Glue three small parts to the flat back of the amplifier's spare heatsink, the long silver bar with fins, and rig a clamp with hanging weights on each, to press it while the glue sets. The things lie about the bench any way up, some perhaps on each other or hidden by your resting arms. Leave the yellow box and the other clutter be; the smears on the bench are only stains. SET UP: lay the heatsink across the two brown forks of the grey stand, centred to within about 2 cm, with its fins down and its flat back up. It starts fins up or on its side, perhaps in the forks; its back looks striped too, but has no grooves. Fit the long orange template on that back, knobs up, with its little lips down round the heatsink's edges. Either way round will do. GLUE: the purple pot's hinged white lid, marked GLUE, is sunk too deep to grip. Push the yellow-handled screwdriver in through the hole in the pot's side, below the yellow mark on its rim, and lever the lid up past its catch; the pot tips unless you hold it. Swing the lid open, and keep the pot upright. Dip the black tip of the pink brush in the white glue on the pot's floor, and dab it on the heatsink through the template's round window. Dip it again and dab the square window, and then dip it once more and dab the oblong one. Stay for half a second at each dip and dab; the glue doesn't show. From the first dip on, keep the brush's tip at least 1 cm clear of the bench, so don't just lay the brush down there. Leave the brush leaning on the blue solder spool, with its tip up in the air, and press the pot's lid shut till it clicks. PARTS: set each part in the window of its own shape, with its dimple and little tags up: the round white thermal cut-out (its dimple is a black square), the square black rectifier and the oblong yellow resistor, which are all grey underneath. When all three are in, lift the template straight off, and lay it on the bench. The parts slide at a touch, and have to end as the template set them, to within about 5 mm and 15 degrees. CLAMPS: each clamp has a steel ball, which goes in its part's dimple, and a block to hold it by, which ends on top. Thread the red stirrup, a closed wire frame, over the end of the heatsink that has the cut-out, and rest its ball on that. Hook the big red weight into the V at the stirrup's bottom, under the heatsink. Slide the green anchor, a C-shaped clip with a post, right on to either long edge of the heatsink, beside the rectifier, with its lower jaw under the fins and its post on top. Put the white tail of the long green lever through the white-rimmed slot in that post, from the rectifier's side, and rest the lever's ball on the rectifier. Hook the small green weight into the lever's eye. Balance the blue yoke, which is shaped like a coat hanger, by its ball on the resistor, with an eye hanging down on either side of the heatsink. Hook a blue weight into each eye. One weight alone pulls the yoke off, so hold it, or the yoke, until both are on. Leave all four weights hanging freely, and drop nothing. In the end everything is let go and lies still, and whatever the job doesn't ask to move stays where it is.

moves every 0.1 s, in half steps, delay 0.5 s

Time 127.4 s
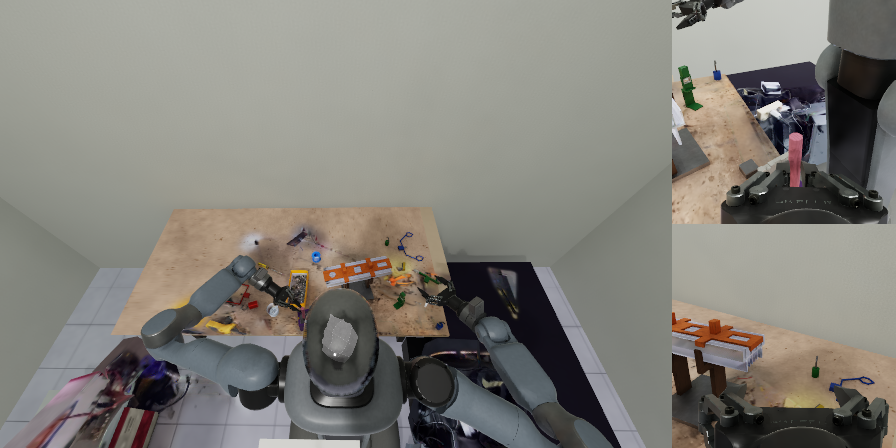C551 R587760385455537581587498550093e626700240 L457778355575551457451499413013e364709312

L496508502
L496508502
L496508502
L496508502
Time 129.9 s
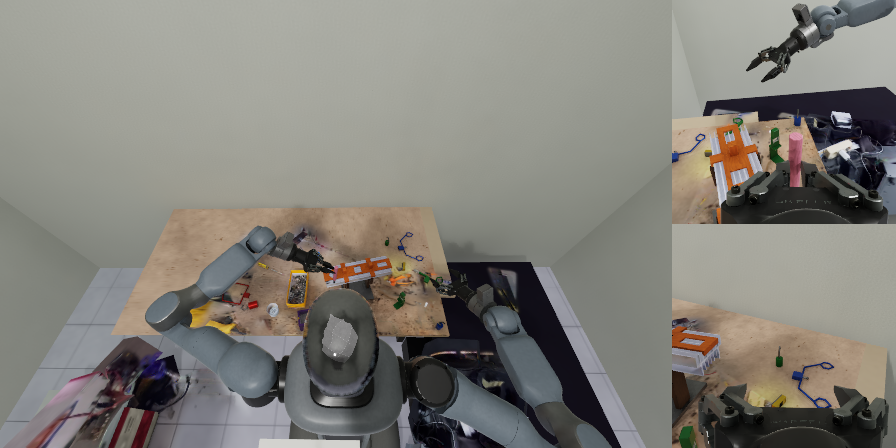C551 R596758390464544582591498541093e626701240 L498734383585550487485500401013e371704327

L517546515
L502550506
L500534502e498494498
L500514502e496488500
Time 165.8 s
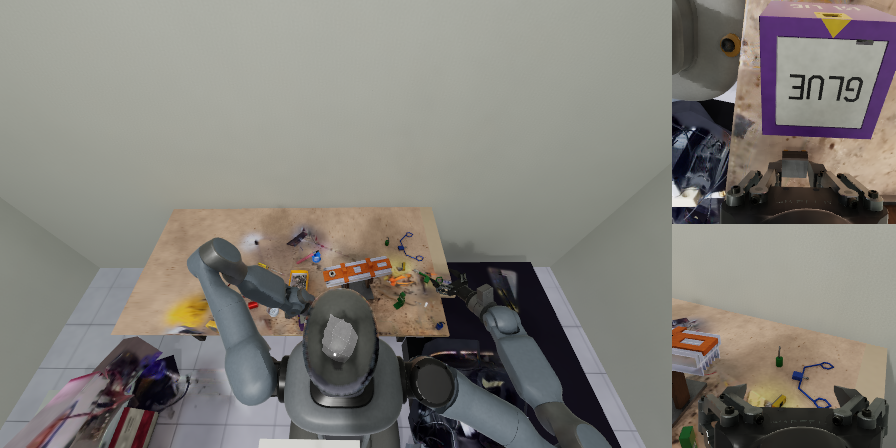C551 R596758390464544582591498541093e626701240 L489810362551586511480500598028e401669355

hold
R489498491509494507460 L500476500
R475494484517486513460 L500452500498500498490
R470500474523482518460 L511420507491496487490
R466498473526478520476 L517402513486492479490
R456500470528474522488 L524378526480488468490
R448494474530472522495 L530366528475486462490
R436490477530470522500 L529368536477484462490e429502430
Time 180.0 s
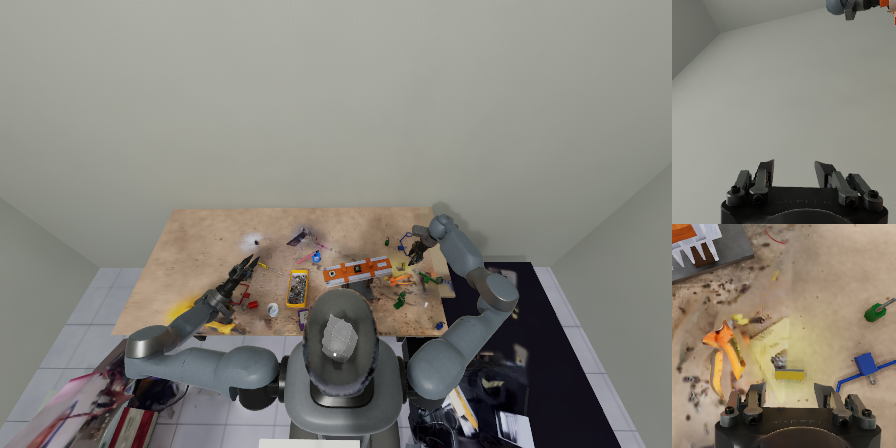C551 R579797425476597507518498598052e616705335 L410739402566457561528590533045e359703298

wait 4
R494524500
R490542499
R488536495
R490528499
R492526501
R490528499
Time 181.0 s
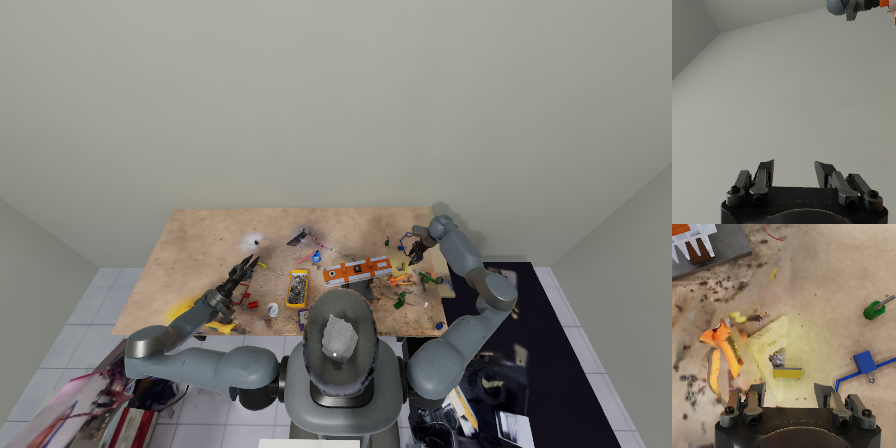C551 R580798426477597508518496598052e615706335 L410739402566457561528590533045e359703298

R492520499
R494516500
R494514500
R494514500
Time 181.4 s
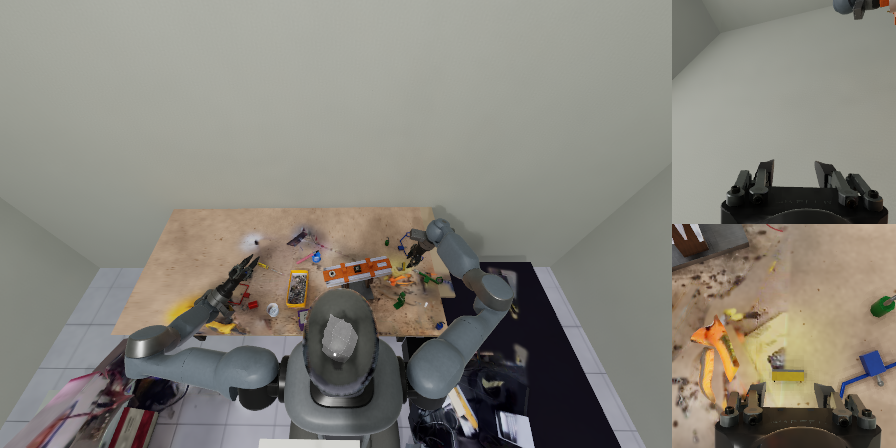C551 R578805425477597507518497598052e614708336 L410739402566457561528590533045e359703298

R492512499
R492512499
R494510500
R496508500
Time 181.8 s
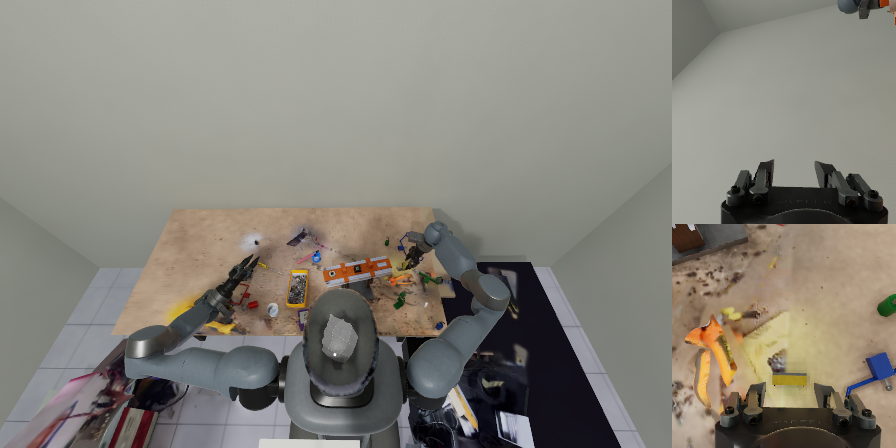C551 R578808425477597507518497598052e613710337 L410739402566457561528590533045e359703298

R496508502e495494508
R496504500498498502460e495494508
R498500502500498500460
R500498502500500500460
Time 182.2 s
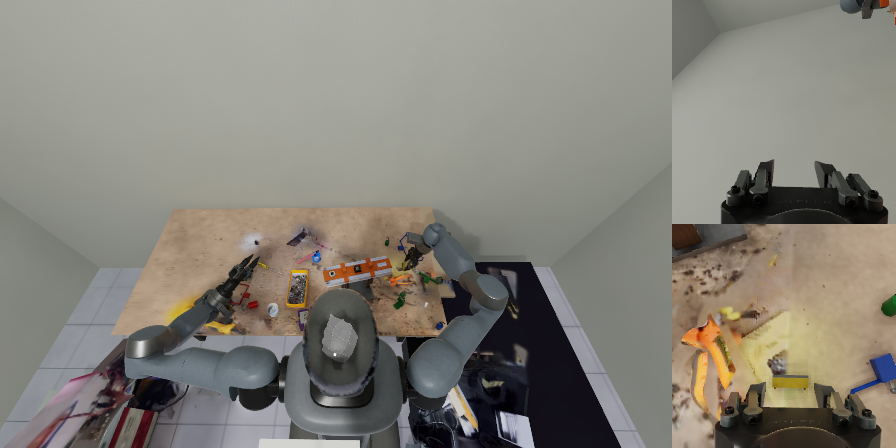C551 R577810425477597507518497598052e612711337 L410739402566457561528590533045e359703298

R496498502500500500461
R496498502500500500461
R496498500500500500461
hold
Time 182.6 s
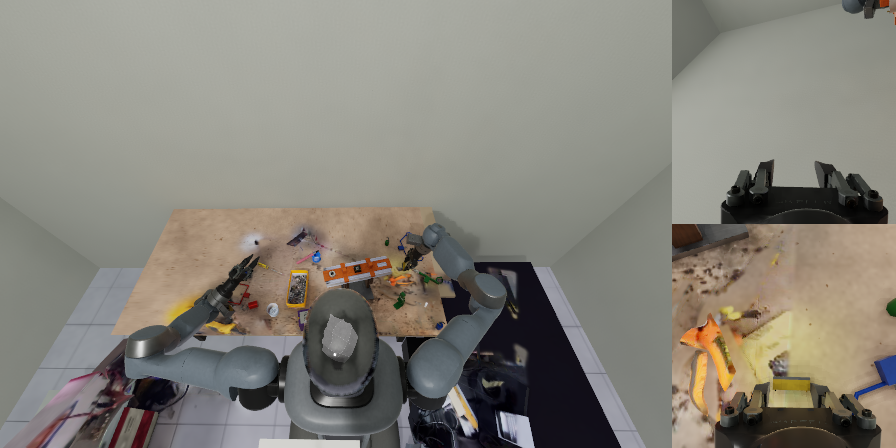C551 R576811425476597506518498598039e612711338 L410739402566457561528590533045e359703298

hold
hold
hold
R500474500
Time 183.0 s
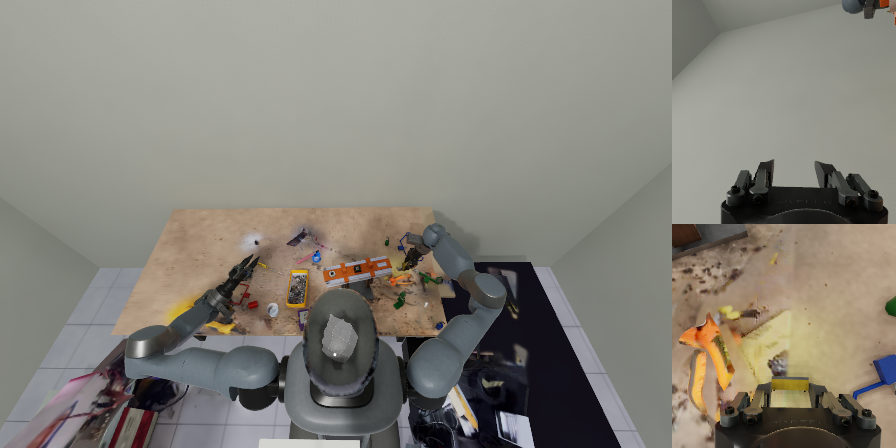C551 R576811425476597507518498598039e612711338 L410739402566457561528590533045e359703298

R498450500502498498490
R490426495509488491490
R481416486513480483490
R466404475520470476490
R458400469524462470490
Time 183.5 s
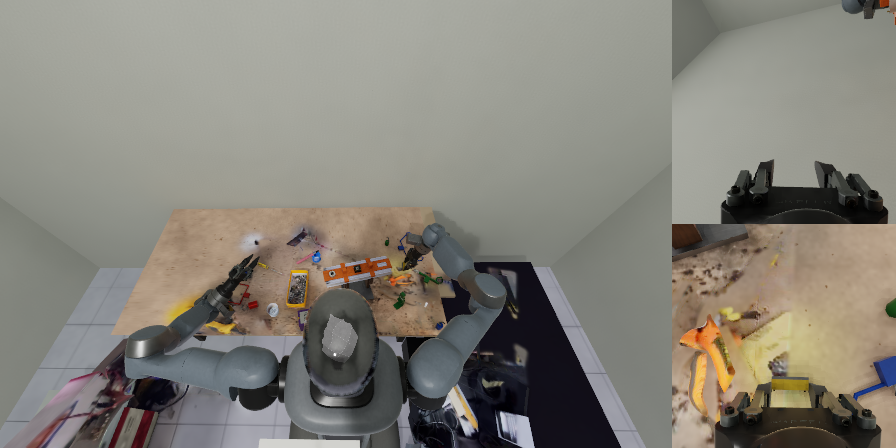C551 R576810425476597506518498598039e613709337 L410739402566457561528590533045e359703298

R451396466527460468490
R451396466525460468490
R455404466525460468490
R456414468527460468490
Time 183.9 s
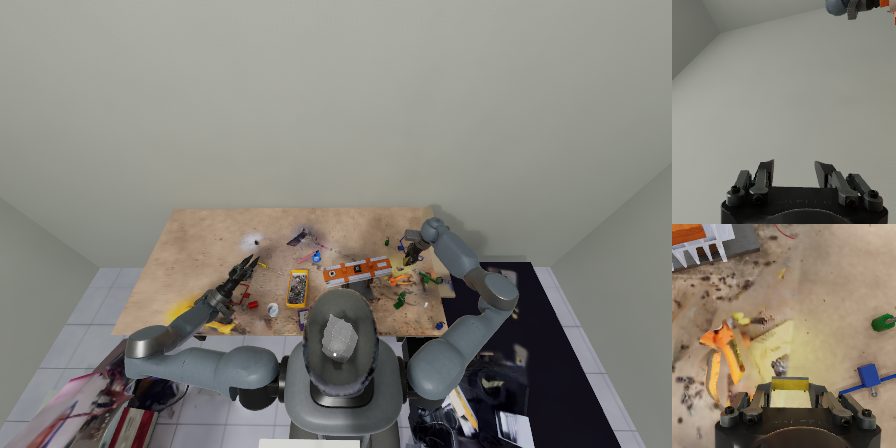C551 R575794424487598513506487599039e617701333 L410739402566457561528590533045e359703298

R458428469526460470490
R460438469528460470490
R464454471528460470490
R462468471526460470490
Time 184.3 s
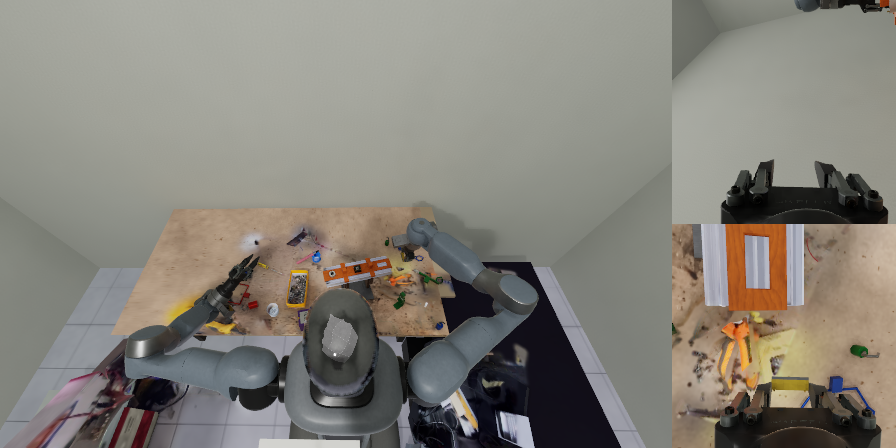C551 R568773419505595531475472592039e622692328 L410739402566457561528590533045e359703298

R464482475528460472490
R464492477528460474490
R468504475526462474490
R468508477526462474490
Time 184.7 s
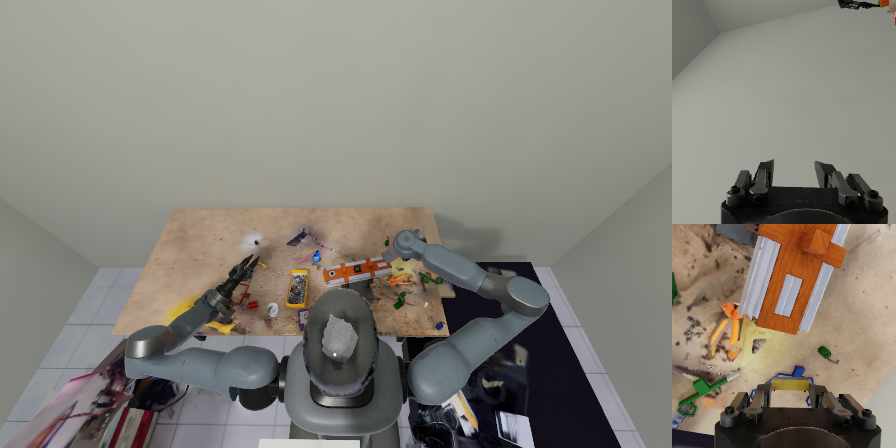C551 R562759415514584553444463574039e624686325 L410739402566457561528590533045e359703298

R470512476524464476490
R472514478522466478490
R474514480522468478490e512530475
R478514480522470478490e514532471
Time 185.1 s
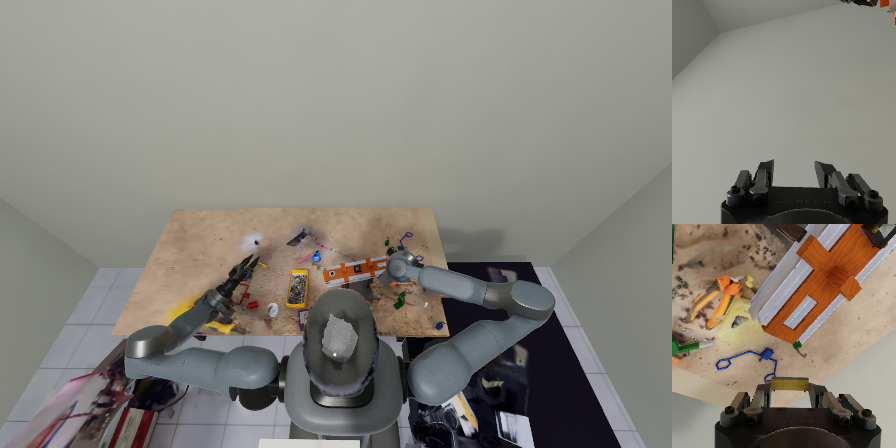C551 R556755413513567574420463547039e626686322 L410739402566457561528590533045e359703298

R478516478520470479490
R478516480520468479490
R479516482522470478490
R481516482522470478490
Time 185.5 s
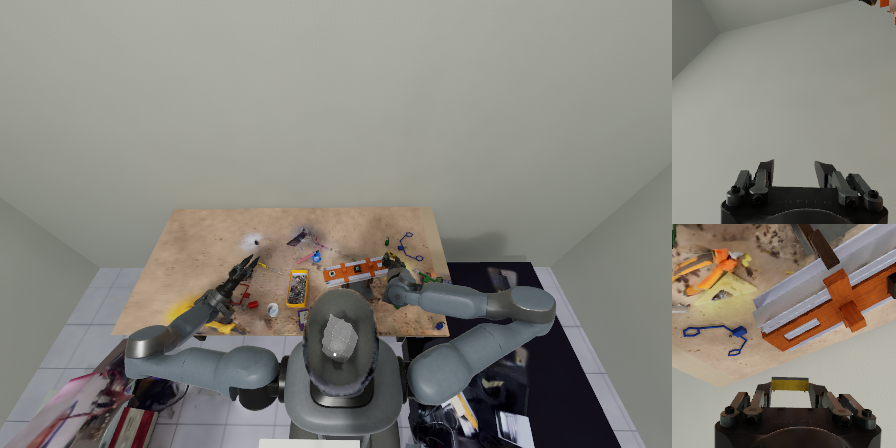C551 R550755411503549587406473518039e628688318 L410739402566457561528590533045e359703298

R485522487516474481490
R495526490513482485490
R498536494507490491490
R502552496e498526506
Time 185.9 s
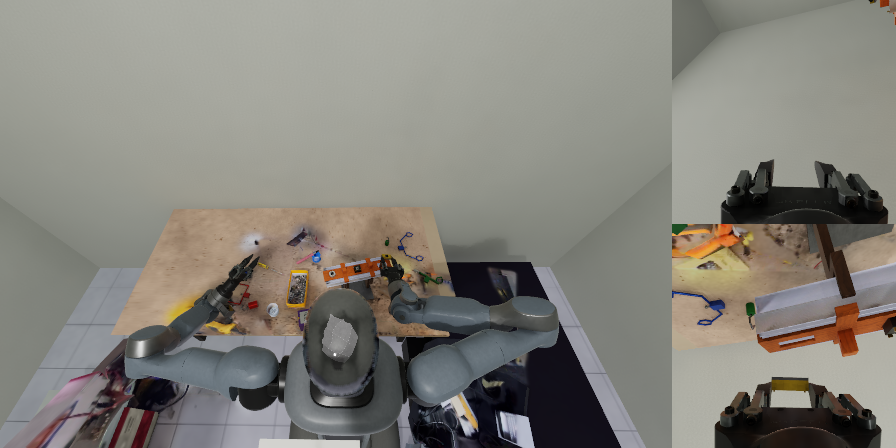C551 R545755408489533594401487493039e630692312 L410739402566457561528590533045e359703298

R500534500e498522504
R500516498
hold
hold
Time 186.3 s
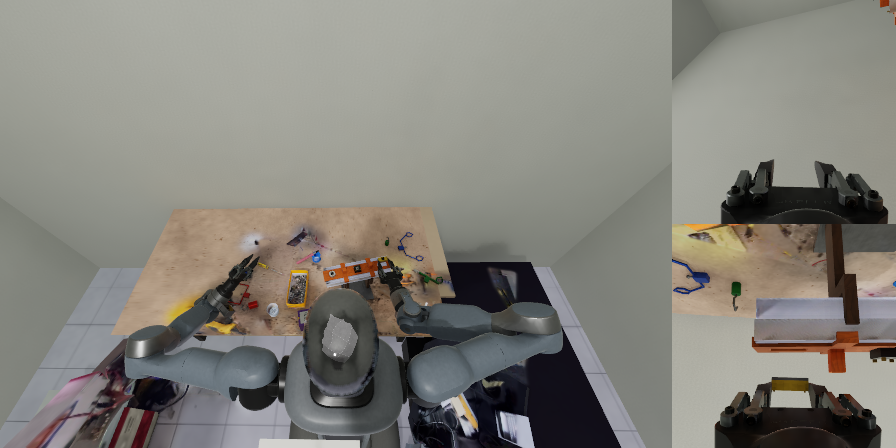C551 R542758406478524595402499478039e631694310 L410739402566457561528590533045e359703298

R500506500
R500510500502500500490
R502510500
R502514498
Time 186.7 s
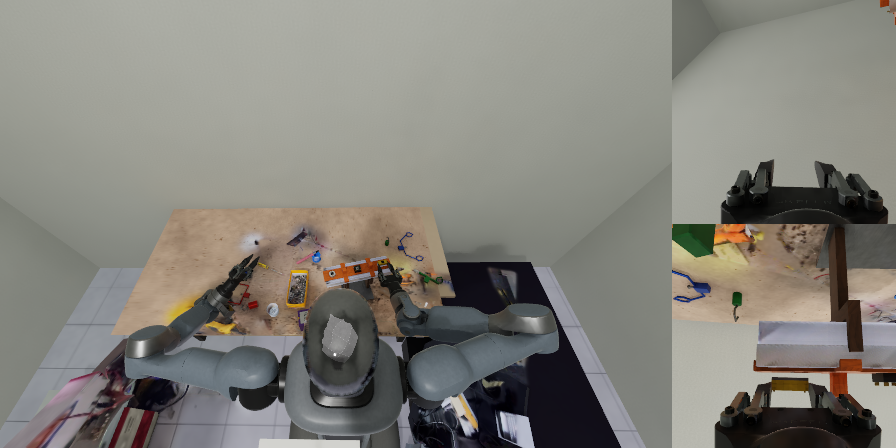C551 R542762406478525594403500478039e631697311 L410739402566457561528590533045e359703298

R502512500
R502512500
R502508498
R502508498e503506492
R502508498498500498514e503506492
R502506498498500498511
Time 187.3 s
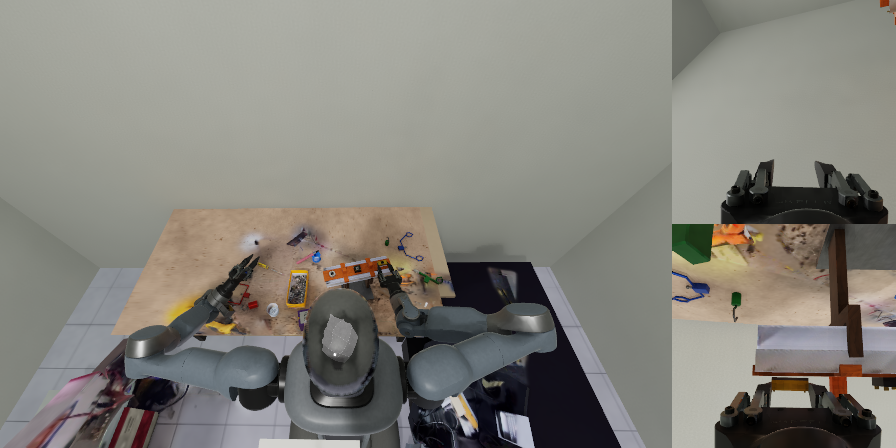C551 R542764406478524595403500477039e630697311 L410739402566457561528590533045e359703298

R502506498498500500510
R502504498
hold
hold
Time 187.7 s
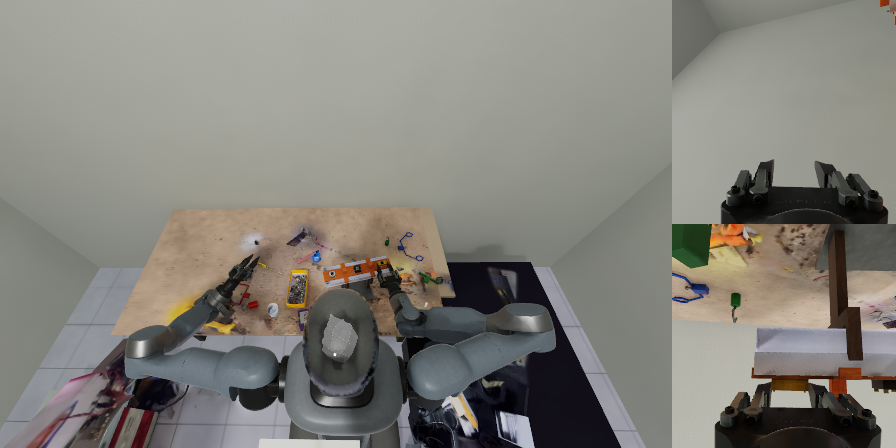C551 R542764406478524595403500477039e630698311 L410739402566457561528590533045e359703298

hold
hold
hold
hold
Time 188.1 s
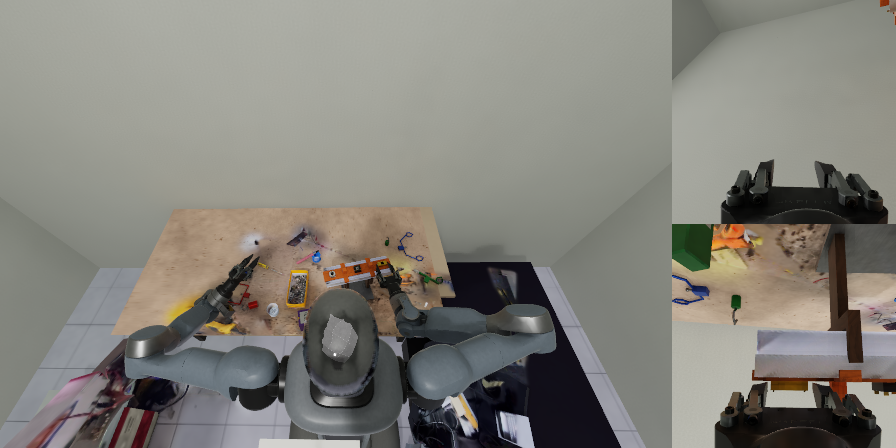C551 R542765406478524594403500477049e631698309 L410739402566457561528590533045e359703298

hold
R506494478
R509488457
R506486448494500500483
R502486454490500499483
R490478473484498499488
R483478487476498496500
R476468502474498496500
R476468504474498496500
R475468508476498494500
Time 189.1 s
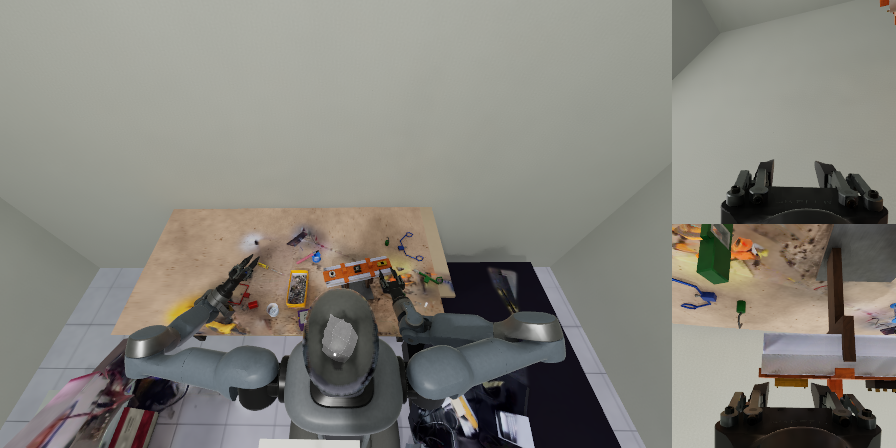C551 R545763398479528594402500478036e633696304 L410739402566457561528590533045e359703298

R477470508476498494500
R477470510476498494500e489492539
R481470513476500494500e486490545
R481474513474500494500
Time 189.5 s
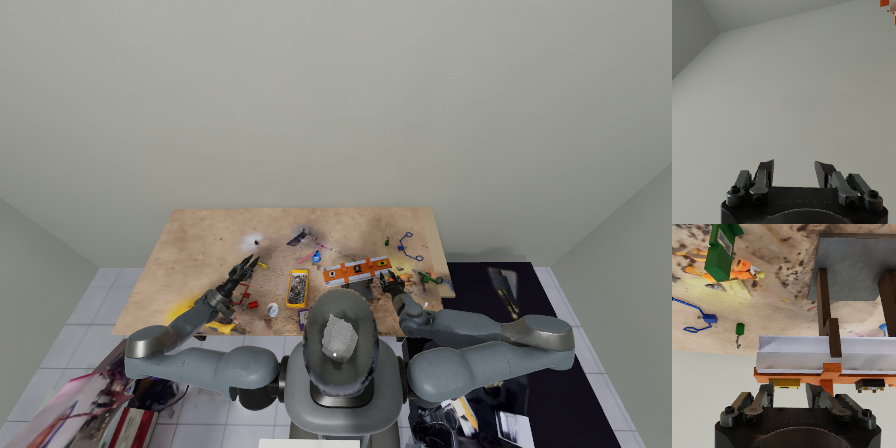C551 R542762396480548585403499478034e634692302 L410739402566457561528590533045e359703298

R483472515474500494500
R483470517473500492500
R483472517471500492500
R480470519471500492500
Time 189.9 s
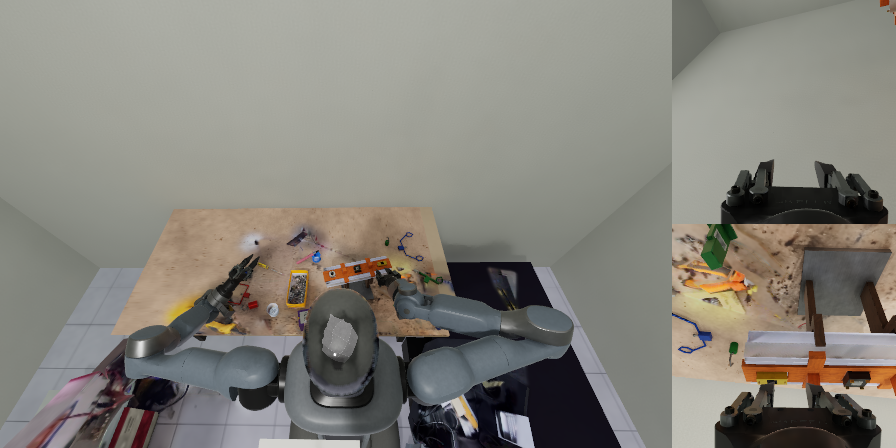C551 R538759396482566573403499477034e631689309 L410739402566457561528590533045e359703298

R482472519469502491500
R484472519470502494500
R486474519474502494500
R495482516486502495500
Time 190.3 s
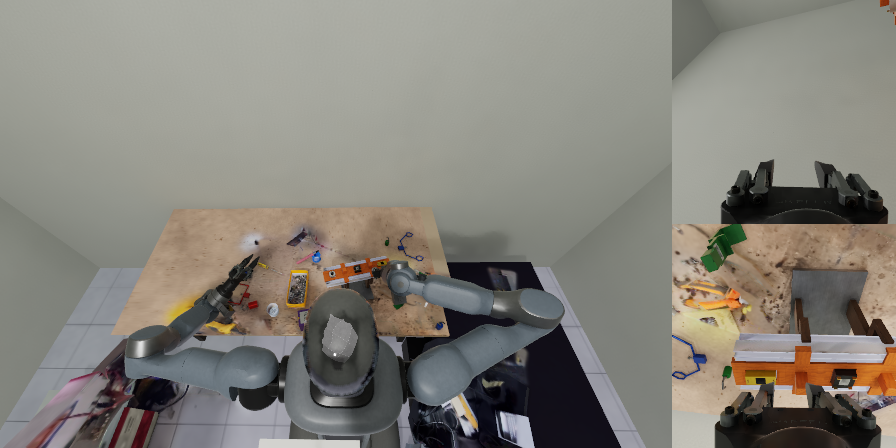C551 R534756396485582556403498477034e626683321 L410739402566457561528590533045e359703298

R499490512
R504498502
hold
hold
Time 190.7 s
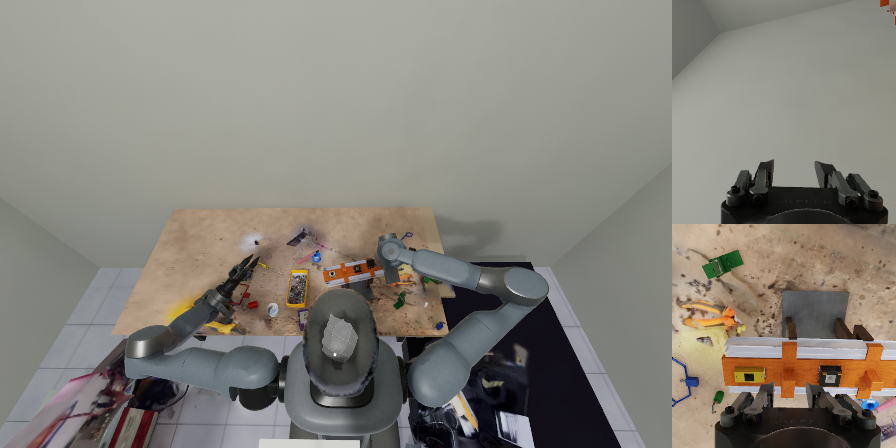C551 R530752396490593535403498477034e619677331 L410739402566457561528590533045e359703298

R497522508
R497542514
R497538508498498502500
R497530508
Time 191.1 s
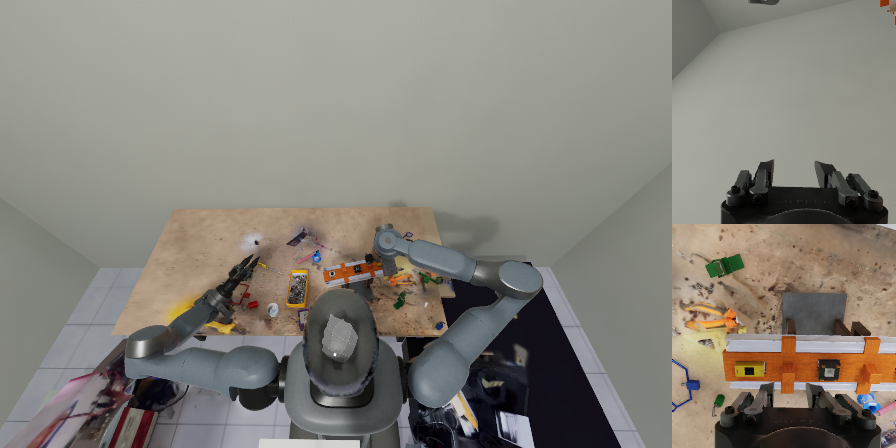C551 R530751398491594534402498478034e616675334 L410739402566457561528590533045e359703298

R499528512e494492506
R499530508e491490507
R501516508
R498514506
R498516506
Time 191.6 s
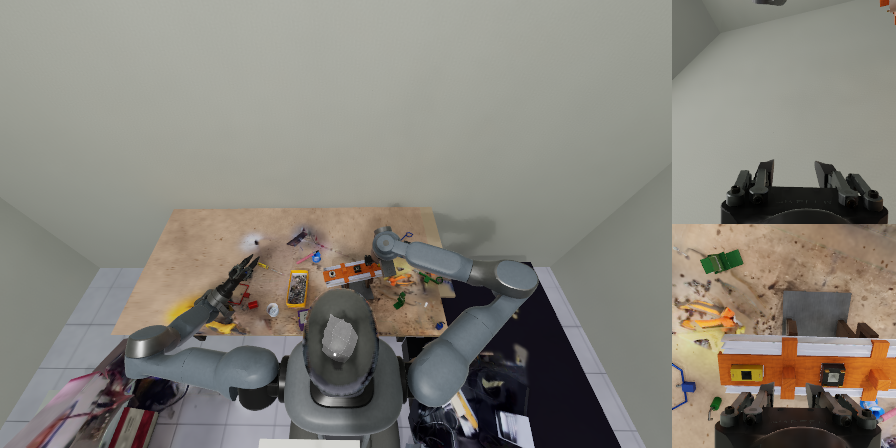C551 R530757400490593534403498477034e615677336 L410739402566457561528590533045e359703298

R498516504
R498512504
R498512504e494492504
R500510504e496488504
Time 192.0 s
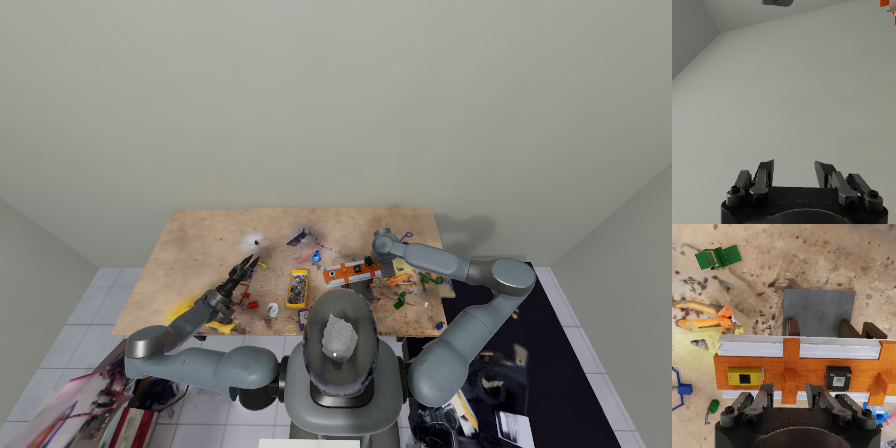C551 R530761402490593534403498477034e614676337 L410739402566457561528590533045e359703298

R502506504
R500506504
R498504502
hold
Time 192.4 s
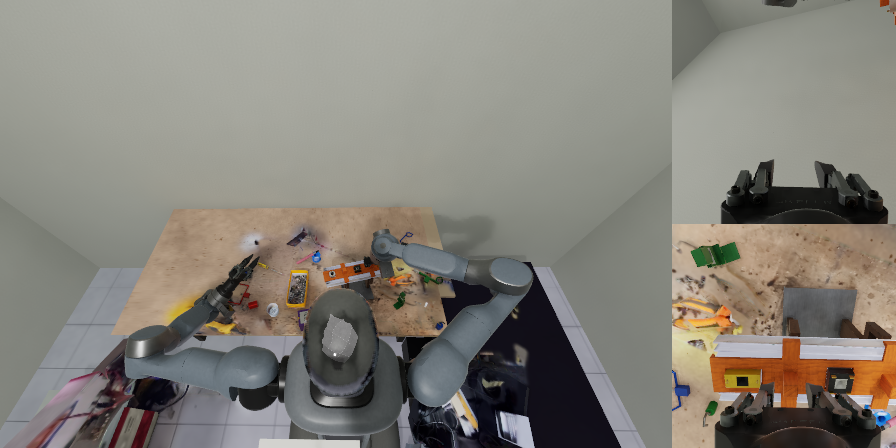C551 R529764402490594534403498477034e614677337 L410739402566457561528590533045e359703298

hold
hold
R498502502500500500466
R498502500500500500466
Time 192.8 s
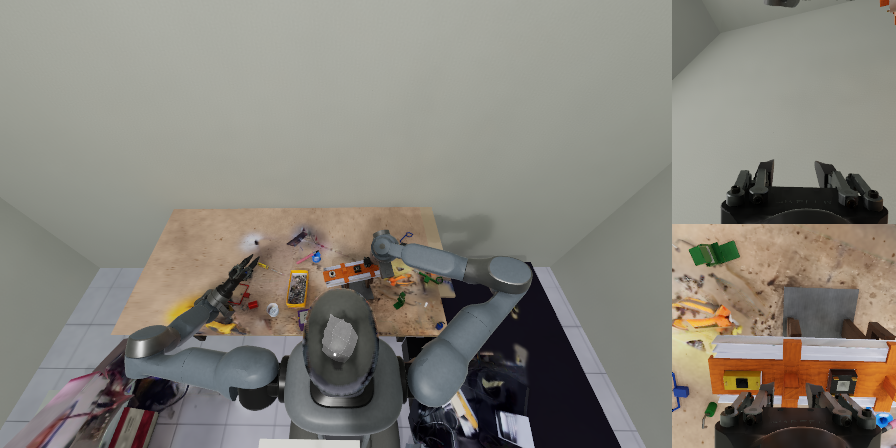C551 R529765403490594534403498477034e613676338 L410739402566457561528590533045e359703298

R500500500500500500477
R502500500500500500485
R500500500500500500485
R500500500500500500485
hold
